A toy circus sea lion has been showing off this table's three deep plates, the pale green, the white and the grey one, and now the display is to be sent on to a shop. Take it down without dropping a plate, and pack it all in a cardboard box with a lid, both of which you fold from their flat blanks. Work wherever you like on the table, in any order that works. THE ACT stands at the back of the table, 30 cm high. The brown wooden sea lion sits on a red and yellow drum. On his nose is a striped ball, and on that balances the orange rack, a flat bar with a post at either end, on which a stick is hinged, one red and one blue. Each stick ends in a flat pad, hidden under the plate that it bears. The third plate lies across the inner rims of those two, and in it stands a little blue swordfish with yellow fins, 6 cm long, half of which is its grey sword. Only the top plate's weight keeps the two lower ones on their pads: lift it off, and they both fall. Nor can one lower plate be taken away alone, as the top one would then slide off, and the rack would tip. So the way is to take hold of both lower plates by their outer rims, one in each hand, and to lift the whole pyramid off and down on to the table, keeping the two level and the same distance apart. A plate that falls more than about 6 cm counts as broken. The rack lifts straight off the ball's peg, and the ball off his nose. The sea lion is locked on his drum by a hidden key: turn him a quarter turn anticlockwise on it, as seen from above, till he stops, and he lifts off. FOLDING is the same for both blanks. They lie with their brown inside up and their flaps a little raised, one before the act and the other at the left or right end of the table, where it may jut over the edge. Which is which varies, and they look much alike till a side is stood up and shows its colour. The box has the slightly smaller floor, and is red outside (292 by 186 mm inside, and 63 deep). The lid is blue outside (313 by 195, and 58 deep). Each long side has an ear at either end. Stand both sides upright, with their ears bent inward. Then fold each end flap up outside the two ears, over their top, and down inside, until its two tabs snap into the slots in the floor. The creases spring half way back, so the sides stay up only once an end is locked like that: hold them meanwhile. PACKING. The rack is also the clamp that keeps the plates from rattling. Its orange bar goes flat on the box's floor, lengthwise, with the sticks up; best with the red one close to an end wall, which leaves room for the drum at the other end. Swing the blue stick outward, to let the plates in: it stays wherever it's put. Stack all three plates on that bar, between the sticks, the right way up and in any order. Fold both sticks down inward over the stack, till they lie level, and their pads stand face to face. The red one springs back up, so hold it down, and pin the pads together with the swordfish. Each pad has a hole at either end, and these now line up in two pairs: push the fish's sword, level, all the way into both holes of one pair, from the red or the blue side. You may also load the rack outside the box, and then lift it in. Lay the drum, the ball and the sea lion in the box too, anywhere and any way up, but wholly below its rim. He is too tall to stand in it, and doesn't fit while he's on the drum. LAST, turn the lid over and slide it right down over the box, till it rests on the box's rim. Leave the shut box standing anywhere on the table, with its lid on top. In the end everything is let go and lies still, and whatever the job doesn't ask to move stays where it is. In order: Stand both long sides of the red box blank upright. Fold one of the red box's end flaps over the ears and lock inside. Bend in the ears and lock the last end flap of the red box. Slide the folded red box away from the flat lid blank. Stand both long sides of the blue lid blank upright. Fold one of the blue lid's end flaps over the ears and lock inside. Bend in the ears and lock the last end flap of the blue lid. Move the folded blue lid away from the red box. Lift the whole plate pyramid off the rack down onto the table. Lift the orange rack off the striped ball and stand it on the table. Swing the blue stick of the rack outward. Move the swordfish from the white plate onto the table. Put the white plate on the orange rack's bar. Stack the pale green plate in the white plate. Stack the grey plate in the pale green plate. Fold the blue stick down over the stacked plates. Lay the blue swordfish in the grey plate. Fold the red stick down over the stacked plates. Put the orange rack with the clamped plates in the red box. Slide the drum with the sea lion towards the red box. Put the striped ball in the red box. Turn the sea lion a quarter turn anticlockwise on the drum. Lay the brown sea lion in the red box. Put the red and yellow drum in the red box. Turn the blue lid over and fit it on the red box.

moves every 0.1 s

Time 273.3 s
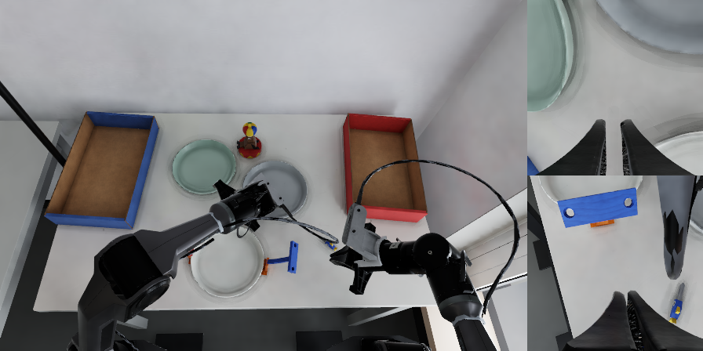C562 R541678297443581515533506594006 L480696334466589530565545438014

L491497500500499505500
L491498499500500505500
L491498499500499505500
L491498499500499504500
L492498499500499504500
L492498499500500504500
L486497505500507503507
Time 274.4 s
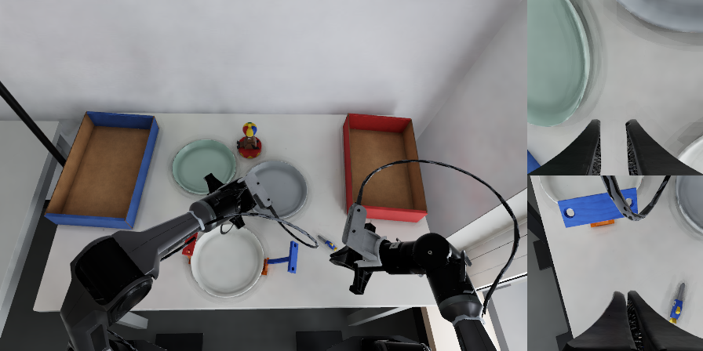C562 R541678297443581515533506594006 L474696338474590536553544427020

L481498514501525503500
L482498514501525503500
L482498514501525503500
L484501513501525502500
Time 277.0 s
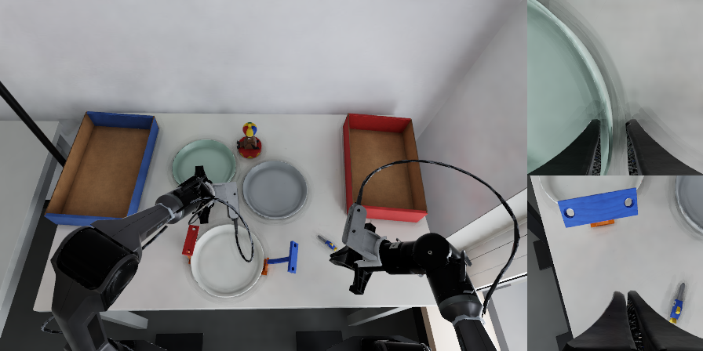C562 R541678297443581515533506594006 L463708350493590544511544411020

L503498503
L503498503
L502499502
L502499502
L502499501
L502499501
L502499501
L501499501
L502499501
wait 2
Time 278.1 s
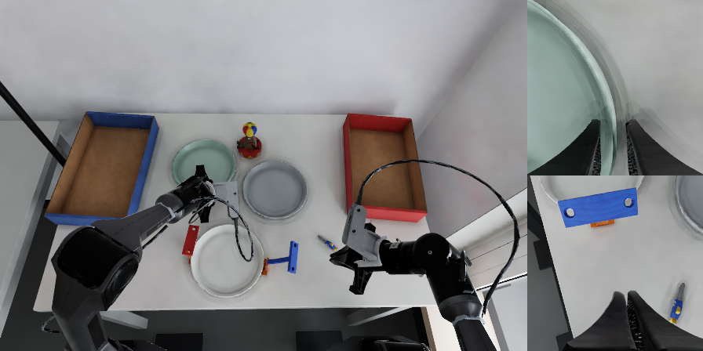C562 R541678297443581515533506594006 L464708350494589544510545411020

L501500501501500500479
L501500501501500500479
L501500500500501500492
hold
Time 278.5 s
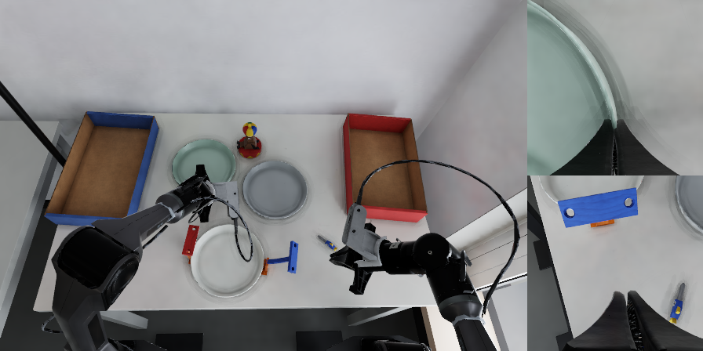C562 R541678297443581515533506594006 L464708351493589545509545411004

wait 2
L502487499
L503474498
L502464497
L502456497
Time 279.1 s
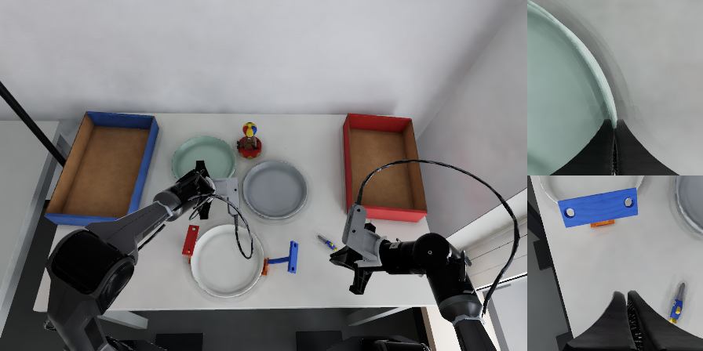C562 R541678297443581515533506594006 L464701351494589544509545411004

L502445495501501499496
L502436493
L503432488500502500496
L503432484500503500496
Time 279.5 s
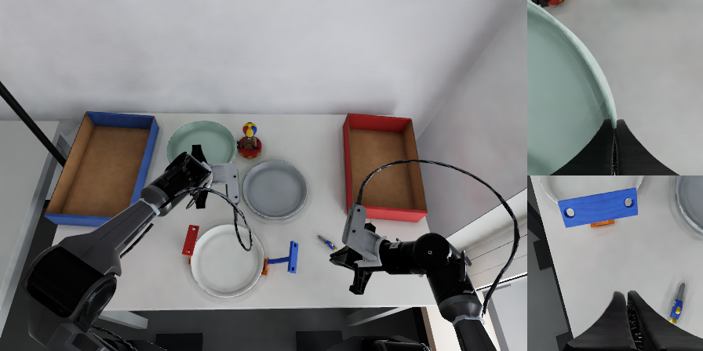C562 R541678297443581515533506594006 L465682350495589545508546411004

L506445469500506500496
L508457457500509501496
L511474452499511501496
L511488452499511501496
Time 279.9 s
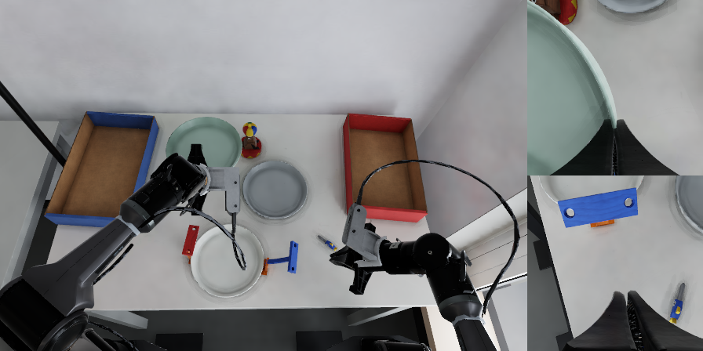C562 R541678297443581515533506594006 L468668340499588547502547412004

L509497459498510501496
L509501459498509501496
L510501458499510501496
L510502461499509501496
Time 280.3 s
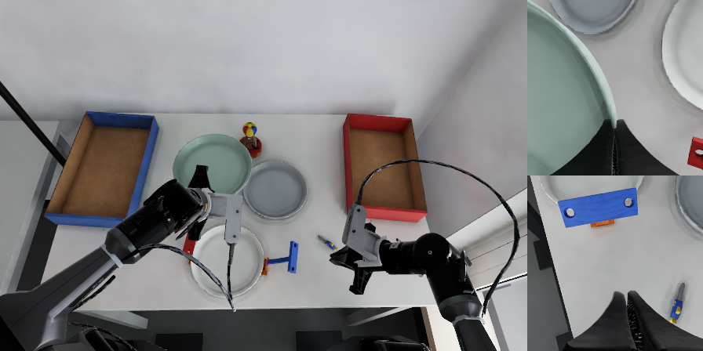C562 R541678297443581515533506594006 L472666324506589546489546412004

L509503461499509502496
L509503460499509502496
L508504463499508502496
L509504463499508502496
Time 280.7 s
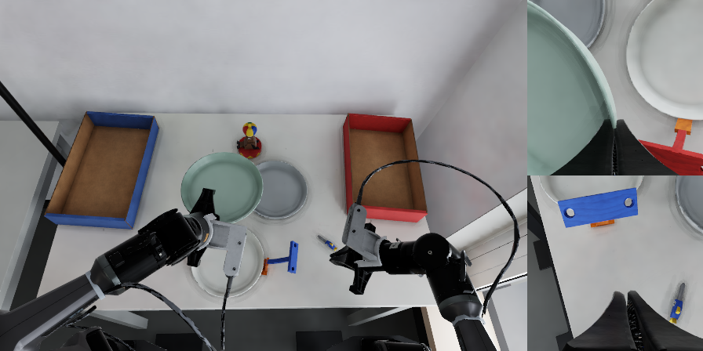C562 R541678297443581515533506594006 L476665311512589545480546414004

L509504462499508502496
L508504464499508503496
L508506464499508503496
L509507462500509503496
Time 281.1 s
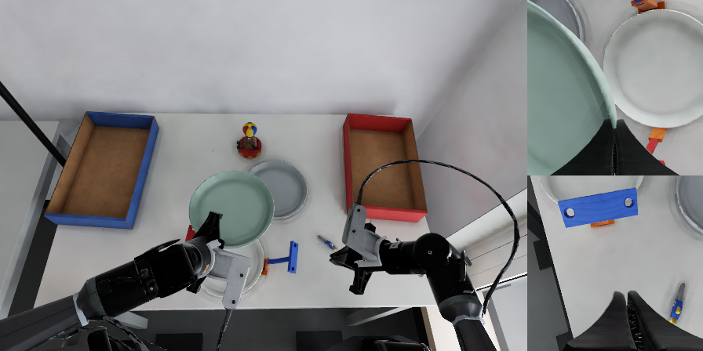C562 R541678297443581515533506594006 L479664300517589543472546416004

L508508466500508504496
L507519470500507504497
L507530473500506504496
L506534476500505504496
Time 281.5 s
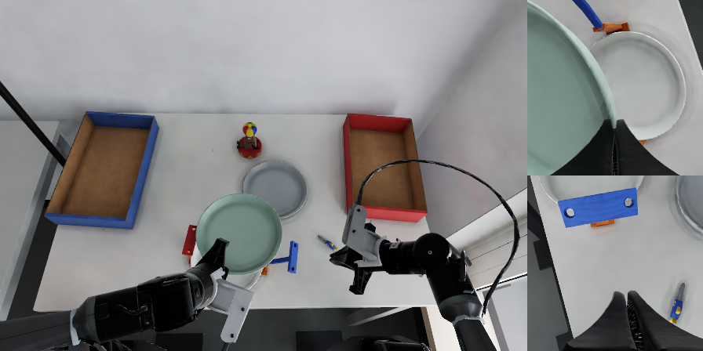C562 R541678297443581515533506594006 L482668288520589540463545419004

L504539485501503502496
L500544494
L497549498
L498538499501501503496
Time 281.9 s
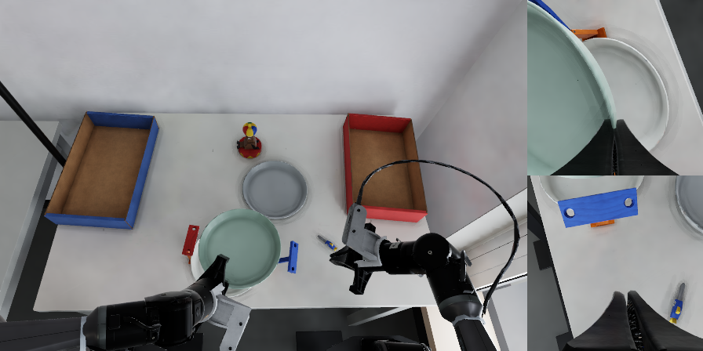C562 R541678297443581515533506594006 L482679285521589540462546419004

L492534501501501503497
L487532502501501503496
L483532503501501504497
L484527504501500503497
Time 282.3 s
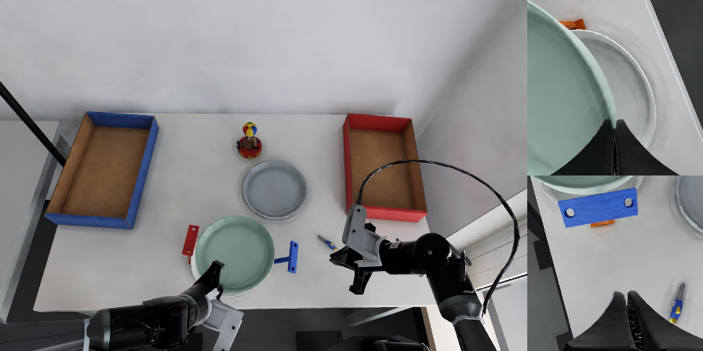C562 R541678297443581515533506594006 L479688284522589540461546420004

L487522504501500503497
L490520503
L493518502500500503497
L494517501500500503497
